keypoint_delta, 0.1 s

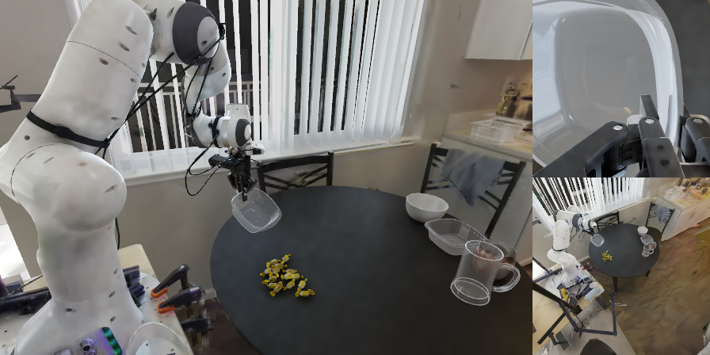R -86 501 966, 4 100 -3, -78 5 62, 15. Camera 652, 0 40 92, 100 0 0

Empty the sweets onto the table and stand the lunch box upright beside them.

R464579557557473458583486437
